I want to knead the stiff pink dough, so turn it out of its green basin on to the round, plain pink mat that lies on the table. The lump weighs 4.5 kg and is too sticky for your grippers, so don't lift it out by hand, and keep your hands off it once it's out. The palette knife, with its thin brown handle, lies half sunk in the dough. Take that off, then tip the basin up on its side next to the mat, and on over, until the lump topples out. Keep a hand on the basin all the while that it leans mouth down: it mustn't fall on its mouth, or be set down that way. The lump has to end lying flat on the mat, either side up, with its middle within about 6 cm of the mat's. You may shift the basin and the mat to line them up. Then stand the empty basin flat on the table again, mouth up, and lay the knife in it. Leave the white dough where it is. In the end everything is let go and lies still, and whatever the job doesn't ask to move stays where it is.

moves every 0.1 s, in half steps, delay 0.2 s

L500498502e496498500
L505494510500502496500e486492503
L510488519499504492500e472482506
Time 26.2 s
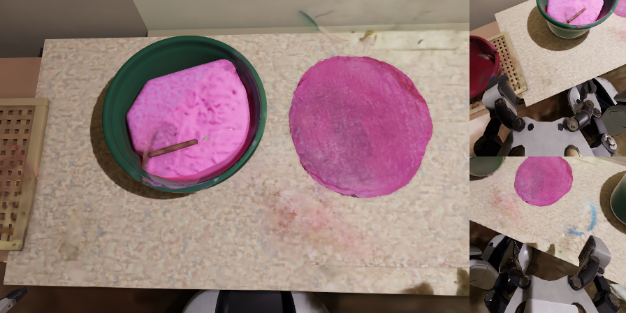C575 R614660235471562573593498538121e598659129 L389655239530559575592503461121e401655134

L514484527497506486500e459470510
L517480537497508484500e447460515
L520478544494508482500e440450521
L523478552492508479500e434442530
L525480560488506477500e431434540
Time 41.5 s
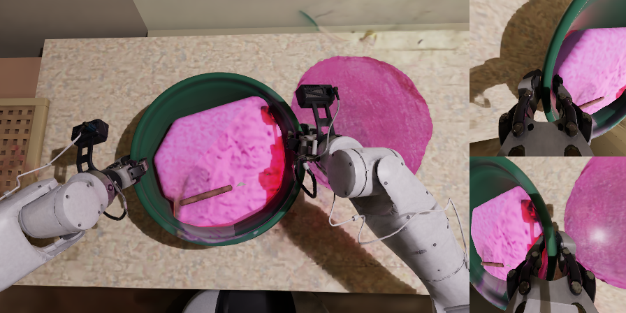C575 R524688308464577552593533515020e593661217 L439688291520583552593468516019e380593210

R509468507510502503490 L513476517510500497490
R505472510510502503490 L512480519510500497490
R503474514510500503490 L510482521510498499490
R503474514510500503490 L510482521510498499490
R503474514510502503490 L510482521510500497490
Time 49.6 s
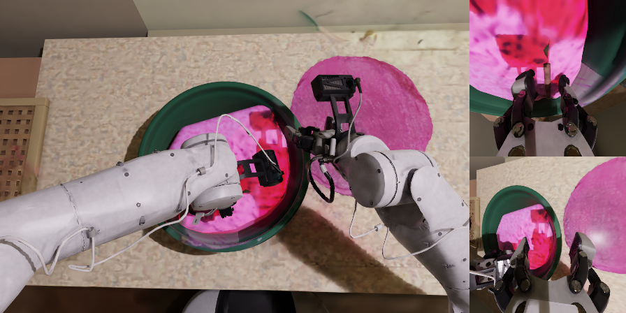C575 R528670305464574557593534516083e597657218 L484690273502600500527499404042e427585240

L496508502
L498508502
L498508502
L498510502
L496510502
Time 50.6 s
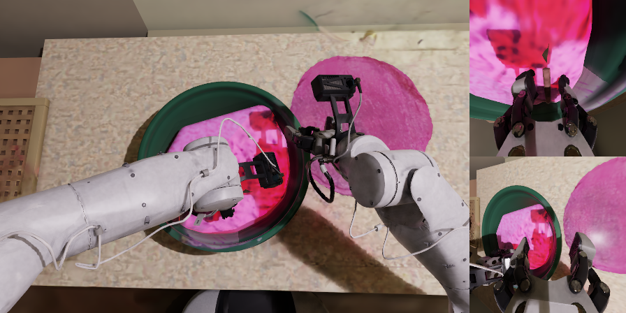C575 R528670305464574557593534516083e597657218 L484693273502600500527499404042e428586240

hold
L500498500500500500460
L498498500500500500460
L498502498500500500471
L498502500500500500488
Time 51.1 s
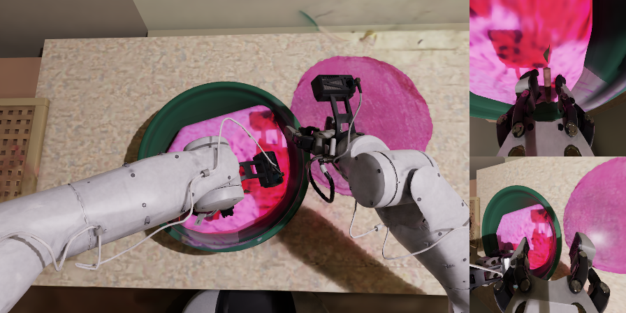C575 R528670305464574557593534516083e597657218 L484693273502600500527500404021e428586240

L498500500500500500488
L498500500500500500488
L498486500
L498472500
L489446507
L477430510502498498490
L451432518506492496490
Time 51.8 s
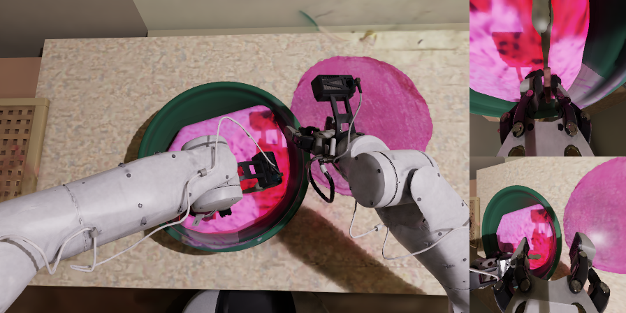C575 R528670305464574557593534516083e597657218 L483689273501600500527499404013e426584239

L432440522507490493490
L418444525508490495490
L418446523506490496490
L420446523506490496490
L418444523508488495490
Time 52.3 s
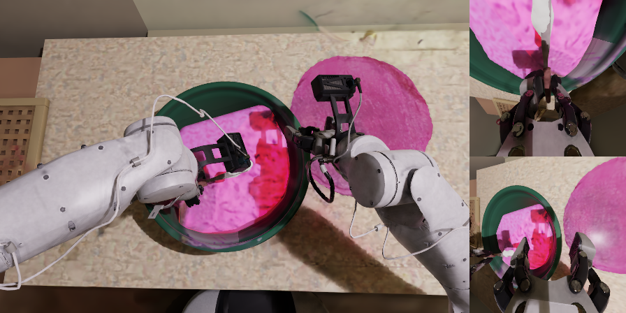C575 R528670305464574557593534516083e597657218 L468674277505600504534502406013e412577231

L418444523508488495490
L418446525506490496490
L420446525506490496490
L418444527508488495490
L418444527508488495490
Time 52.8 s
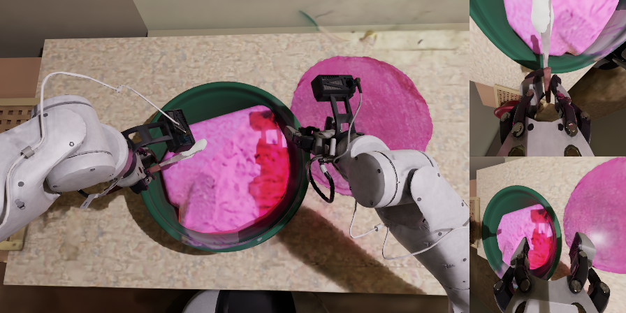C575 R528670305464574557593534516083e597657218 L447661282508599509542504409013e397575219

L416444527508488495490
L416444525508488495490
L418444525508488495490
L418444525508488495490
L418444525508488495490e492488475
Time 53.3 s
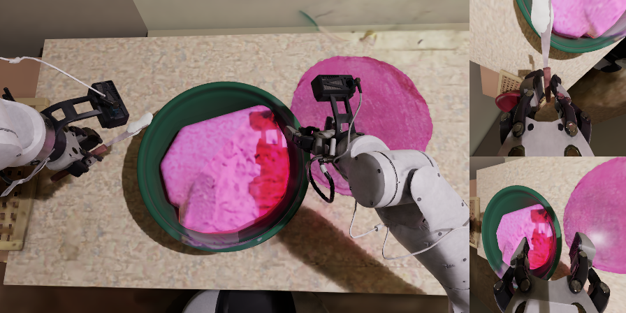C575 R528670305464574557593534516083e597657218 L426648288511598515550507414013e388575210

L418444525508488495490e498484478
L414442525508488497490
L441460519506492497490
L469478511504494498490
L490490505
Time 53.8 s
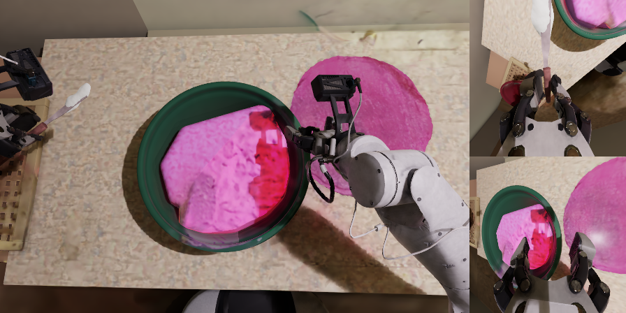C575 R528670305464574557593534516083e597657218 L406635293512597521557510419013e385574204

L496494502e506490499
Le506490499
hold
hold
hold
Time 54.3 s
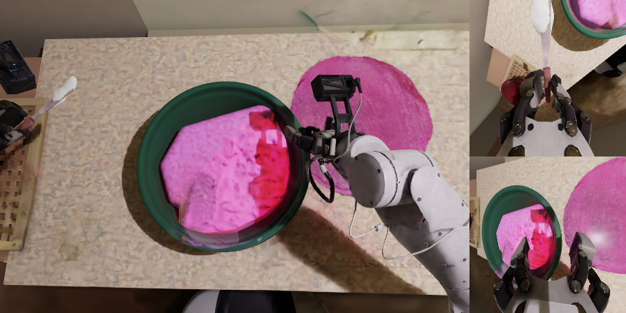C575 R528670305464574557593534516083e596657218 L404634294513597522559510420013e386573204

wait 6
R488500497500498500500e494500504
R457502490500492498500e481498516
R416504477499482492500e464494529
R379504464501474488500e445488543
R351502451507468483500e432482550
R336502436510464479500e420474555
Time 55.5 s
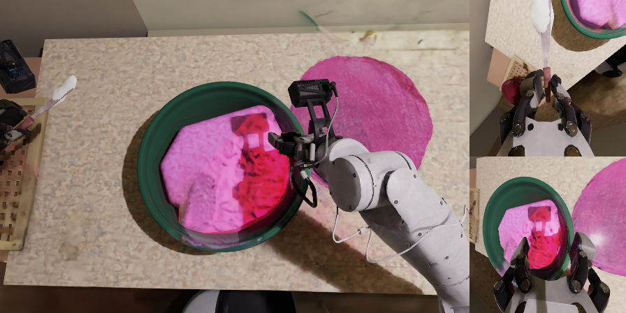C575 R516671302462575553592530524083e591656222 L404633294513597522559511420013e386573204

R333502420514460475500e410464556
R340500411520460470500e406456552
R356502408525460466500e403450544
R376506408527460466500e407446536
R400510414529464467500e414446525
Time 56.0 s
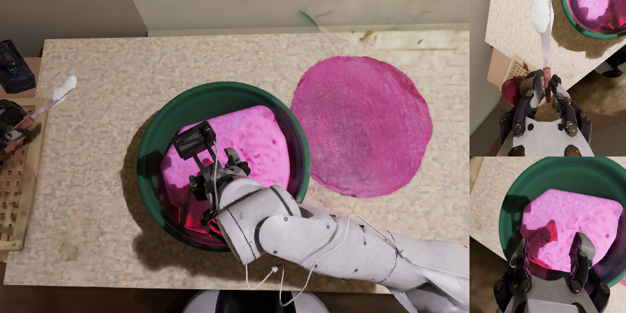C575 R476671284462577550583506555083e571648234 L404633294513597522559511420013e386573204

R424512428531470469500e423448519
R443512443528476474500e437454511
R463510461522482480500e452464506
R480506480513490489500e474480502
R496502494506498496500e490492501
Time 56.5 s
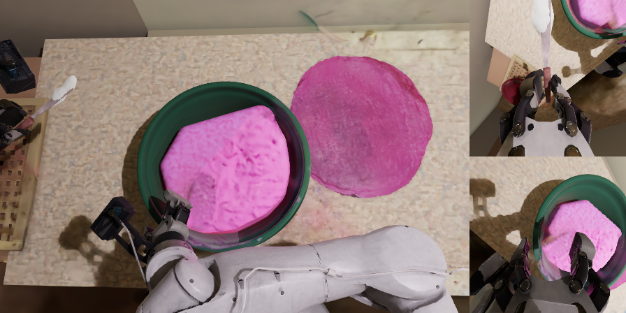C575 R455673265466574559563471572083e552637240 L404633294513597522559511420013e386573204

hold
hold
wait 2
R499536508e501524492
R497604512e504566478
R500628504e505578469
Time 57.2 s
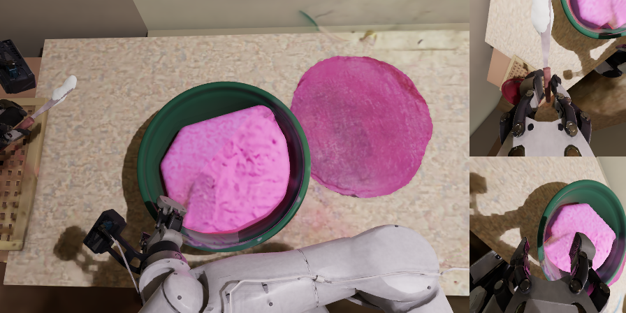C575 R453674264467572561560465572083e549635239 L404633294513597522559511420013e386573204

R506580496e504544482
R502522496
hold
hold
hold
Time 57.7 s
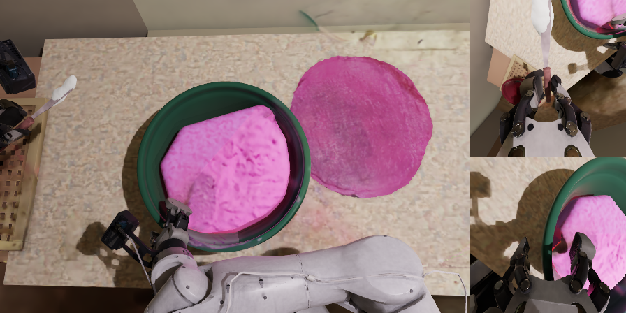C575 R452691265468572561560465572083e549645236 L404633294513597522559511420013e386573204

R500500500500500500460
R500502500500500500460
R500502500500500500460
R500502500500500500460
R502500500500500500460
R502500500500500500474
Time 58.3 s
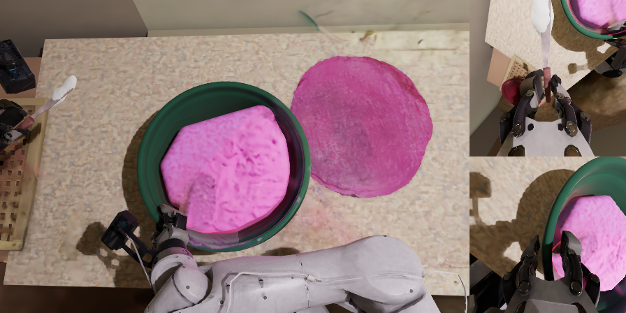C575 R452691265467572561560465572034e549645236 L404633294513597522559511420013e386573204

R500500500500500500479
R500500500500500500479
R502500500500500500479
R502494502498500500490
R502490504496500502490
R505476508495500506490
R507462511493500509490
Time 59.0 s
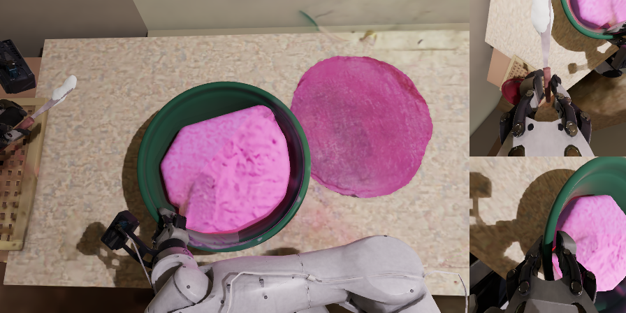C575 R453691265467573560560466573022e550645236 L404633294513597522559511420013e386573204

R506444520491502513490
R507428530491502517490
R509416539490502519490
R512412543488504521490
R515406553488508523490
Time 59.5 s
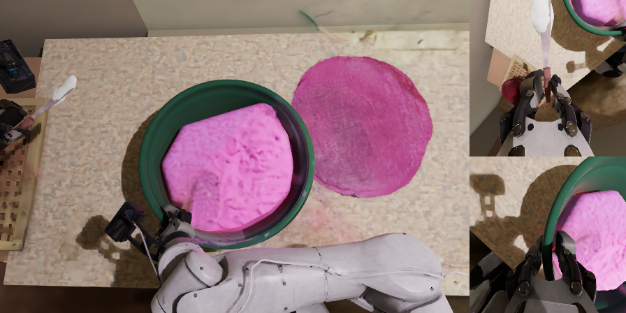C575 R456685265462578550560479577022e555645237 L404633294513597522559511420013e386573204

R515404561486508523490
R510408571486514523490e519464514
R505414580488520523490e508458517
R508420588492522521490
R508424590492524521490
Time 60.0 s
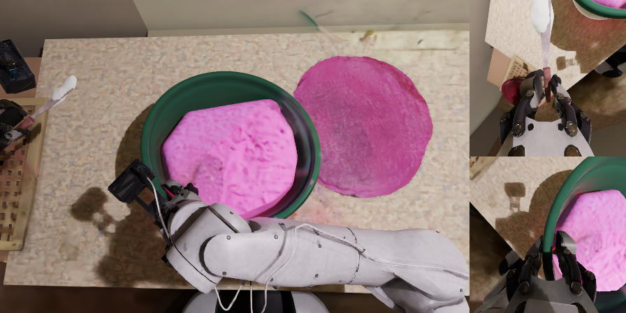C575 R459669274452579538566503575022e561642238 L404633294513597522559511420013e386573204

R513424599492530521490
R519424607490534523490
R519440585494526519490
R517458559499518514490e509478507
R514470541501512510490e510480505
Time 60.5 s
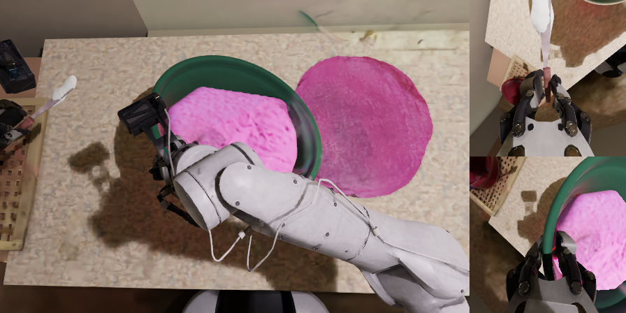C575 R461655292448576538577523559022e559637240 L404633294513597522559511420013e386573204

R516470543503512508490
R516470545501514508490
R518468547501516510490
R516472541503512508490
R517476539501512508490
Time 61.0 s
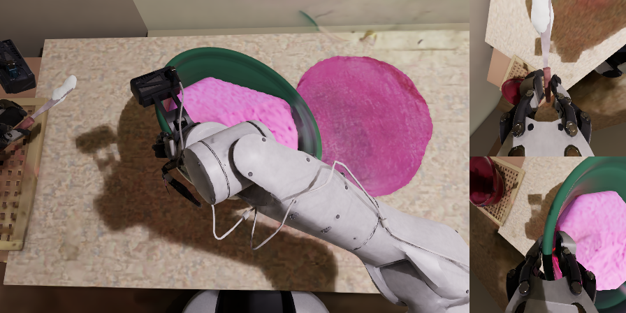C575 R463651298446574540580531551021e560634241 L404633294513597522559511420013e386573204

R520474540501512508490
R522474542501514510490
R524476542501516510490
R524476544501516510490
R524478542501514508490
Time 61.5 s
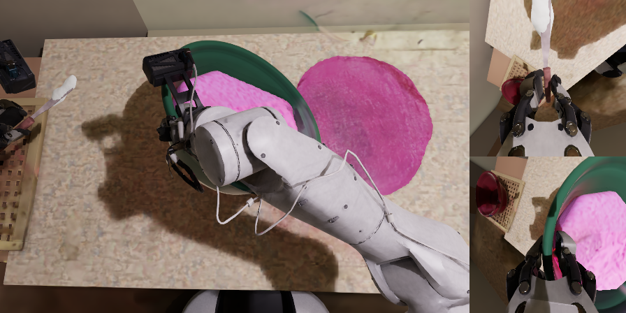C575 R465648304445572542582538544021e560634241 L404633294513597522559511420013e386573204

R527478540501514508490
R529480540501516510490
R531480539501516510490
R531482539499514510490
R533484539499514510490
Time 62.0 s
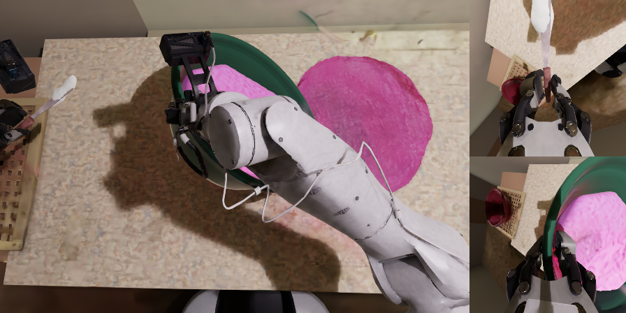C575 R469645309444569545582544535021e561635241 L404633294513597522559511420013e386573204

R533484539499516508490
R535488535501516508490
R537490533501514508490
R539490533501514508490
R541492533499516508490
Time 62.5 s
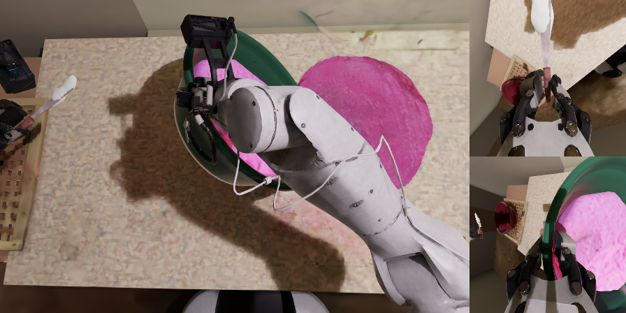C575 R473642314442566548581552527021e562636240 L404633294513597522559511420013e386573204

R541494533499516510490
R539494531499514508490
R540498527499514508490
R542498526499514508490e507526489
R544500524499514508490e505528490
